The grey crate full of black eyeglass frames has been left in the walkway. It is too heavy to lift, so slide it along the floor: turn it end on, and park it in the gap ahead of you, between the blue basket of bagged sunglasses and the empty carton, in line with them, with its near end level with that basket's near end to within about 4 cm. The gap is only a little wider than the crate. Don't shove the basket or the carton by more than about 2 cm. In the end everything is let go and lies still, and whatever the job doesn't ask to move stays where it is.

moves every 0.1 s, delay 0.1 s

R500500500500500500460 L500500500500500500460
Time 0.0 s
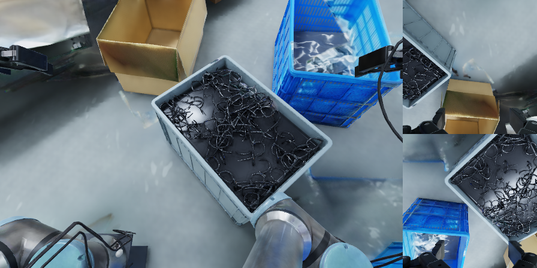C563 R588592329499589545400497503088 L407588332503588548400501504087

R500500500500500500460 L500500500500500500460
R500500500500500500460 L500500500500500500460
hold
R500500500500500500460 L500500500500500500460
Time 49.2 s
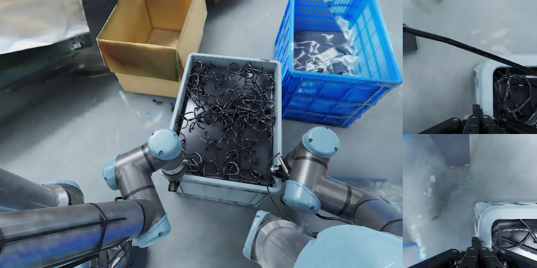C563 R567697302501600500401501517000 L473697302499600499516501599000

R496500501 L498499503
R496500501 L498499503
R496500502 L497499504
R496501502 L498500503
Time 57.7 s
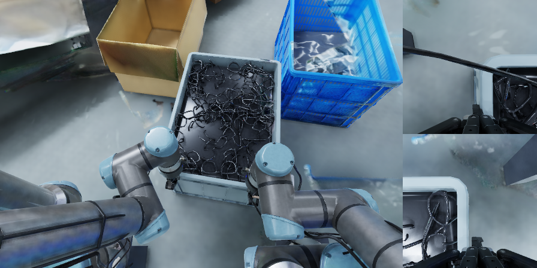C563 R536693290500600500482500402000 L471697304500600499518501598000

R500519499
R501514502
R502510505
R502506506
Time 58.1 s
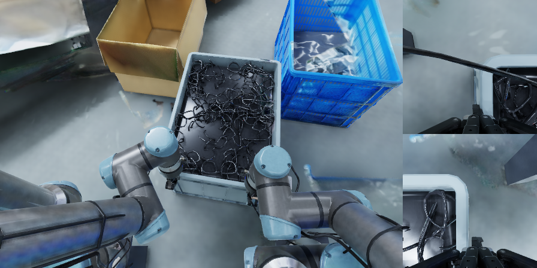C563 R536696290500600500482500402000 L471697304500600499518501598000

R502503506
R501502505
R501501504
R501500503
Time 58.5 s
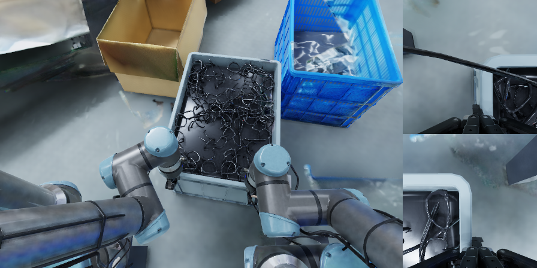C563 R537697291500600500482500402000 L471697304500600499518501598000

R501500503 L501499502
R501500503 L501499502
R501500503 L502499503
R501500503 L502499503
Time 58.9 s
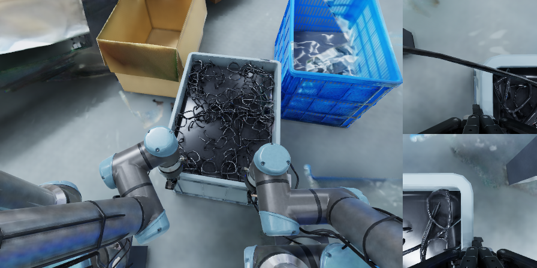C563 R537697292500600500482500402000 L471697304500600499518501598000

R501500504 L502500504
R501500504 L502500504
R502499505 L502500505
R502499506 L502499506
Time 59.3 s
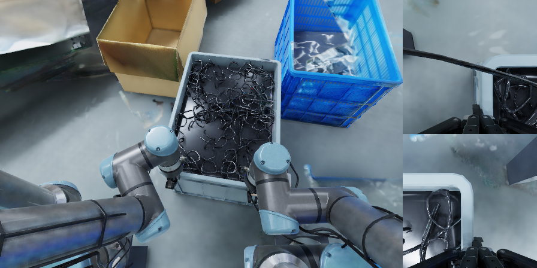C563 R537697292500600500482500402000 L472697304500600499518501598000

R502499507 L502499507
R502499508 L502499508
R502500509 L502499508
R502500509 L503499509
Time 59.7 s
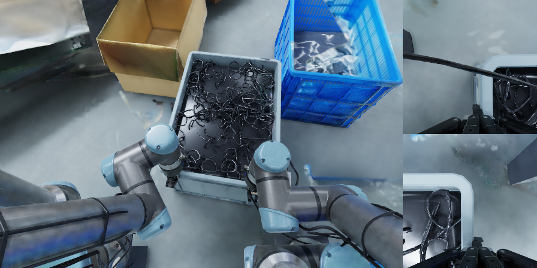C563 R537697294500600500482500402000 L472697306500600499518501598000

R503499510 L503499509
R503499510 L503499509
R503499510 L503499509
R503499510 L503499509
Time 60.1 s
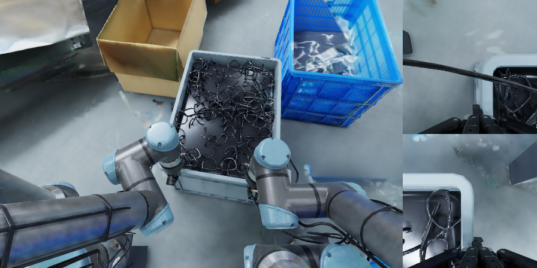C563 R537697295500600499482499402000 L472697308500600499518501598000

R503499510 L503499510
R503499511 L503500510
R502499511 L503500510
R502499511 L503499510
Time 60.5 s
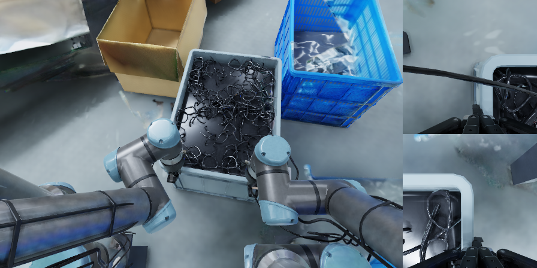C563 R538697297500600499482499402000 L473697310500600499518501598000

R502499511 L502499509
R503499510 L502499509
R503499510 L502499509
R503499510 L503499509
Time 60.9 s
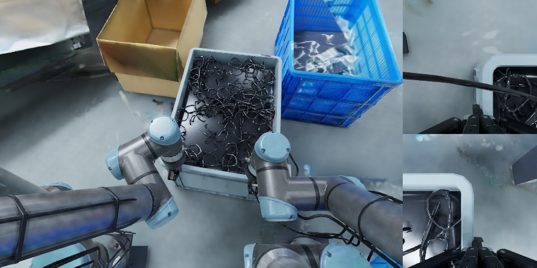C563 R538697299500600499482499402000 L473697312500600499518501598000

R503500511 L503500510
R503500511 L503500510
R503500511 L503500510
R503499511 L503499510
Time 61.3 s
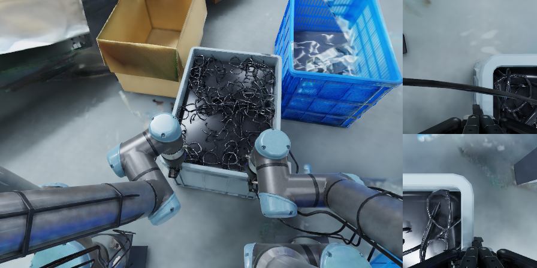C563 R538697301500600499482499402000 L473697314500600499518501598000

R503499511 L503499510
R503499510 L502499509
R503499510 L502499509
R503499510 L502499509
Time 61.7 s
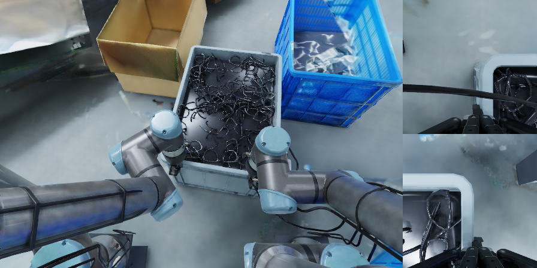C563 R539697303500600499482499402000 L474697316500600499518501598000

R503499510 L502499509
R503499511 L503499510
R503499511 L503500510
R502499511 L503500510
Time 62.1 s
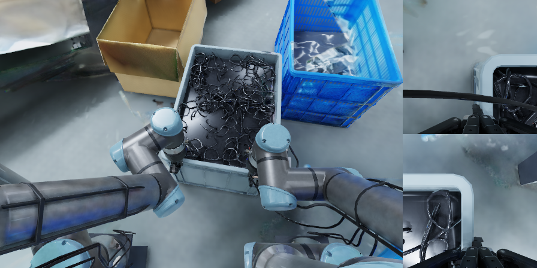C563 R539697305500600499482499402000 L474697318500600499518501598000

R502499510 L503500510
R502499510 L503499509
R503499510 L502499509
R503499510 L502499509
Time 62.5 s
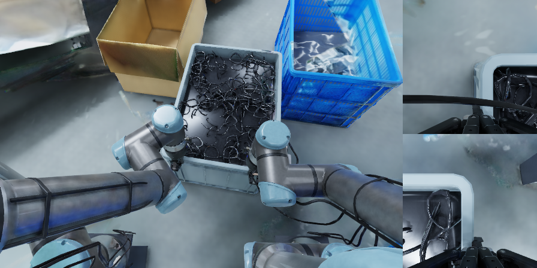C563 R539697307500600500482500402000 L474697320500600499518501598000

R503500510 L502499510
R503500510 L503499510
R503500510 L503499510
R503499510 L503499510
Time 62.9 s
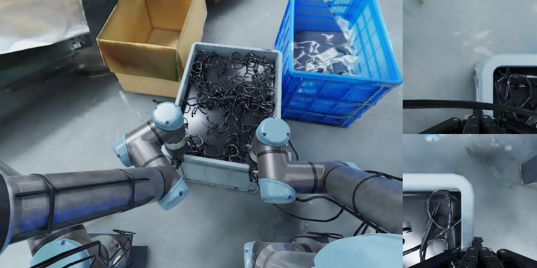C563 R540697309500600499482499402000 L475697322500600499518501598000

R503499510 L503499510
R503499510 L503499510
R503499510 L503500509
R503499510 L503500509
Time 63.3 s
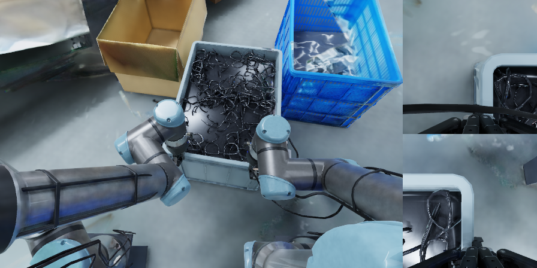C563 R540697311500600500482500402000 L475697324500600499518501598000

R503499510 L502500509
R503500510 L502499510
R503500510 L502499510
R503500511 L502499510
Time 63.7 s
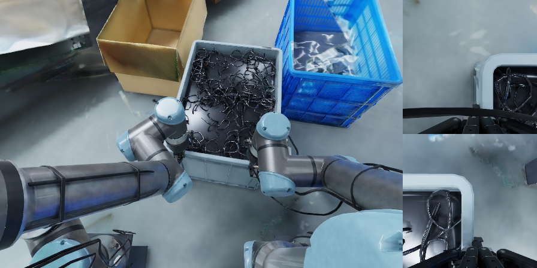C563 R540697313500600500482499402000 L475697326500600499518501598000

R503499511 L503499510
R503499510 L503499510
R503499510 L503499510
R503499510 L503499509
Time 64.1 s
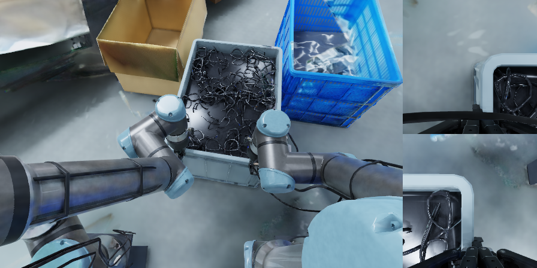C563 R541697315500600500482500402000 L476697328500600499518501598000

R503499510 L503499509
R503499510 L503499509
R503499510 L502500509
R503499508 L502500508
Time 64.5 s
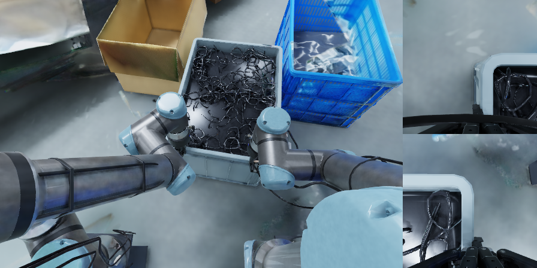C563 R541697317500600500482500402000 L476697330500600499518501598000

R502500508 L502500507
R502500507 L502499507
R502500507 L502499506
R502499507 L502499507
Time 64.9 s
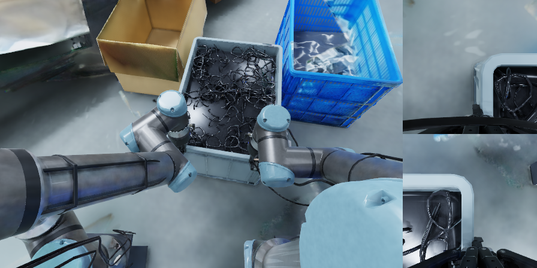C563 R541697318500600500482500402000 L476697331500600499518501598000

R503499507 L502499506
R503499507 L502499506
R503499506 L502500505
R502500506 L502500505
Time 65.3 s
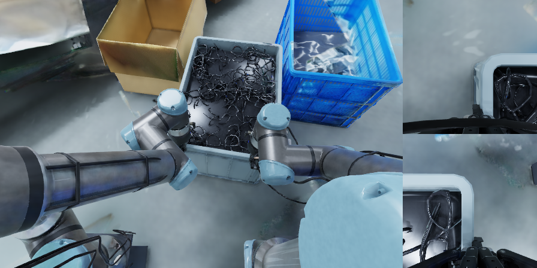C563 R542697320500600500482500402000 L477697332500600499518501598000

R502500505 L502500505
R502500505 L502499505
R502499506 L502499505
R502499505 L502499505
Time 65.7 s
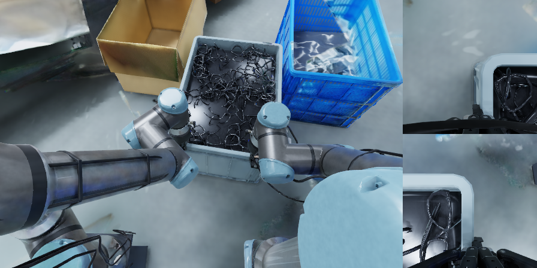C563 R542697321500600500482500402000 L477697333500600499518501598000

R502499505 L502499505
R502499505 L502499505
R502500505 L501499505
R502500505 L501499505
